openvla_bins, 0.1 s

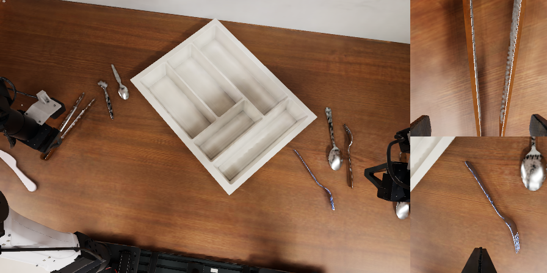R 342 77 543, -27 -6 96, 95 11 28, 0. L -437 3 732, -1 24 97, 88 47 -11, 65. Camera 747, 0 -27 -96

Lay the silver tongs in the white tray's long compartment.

128 128 128 128 128 128 0 128 129 130 129 129 127 179
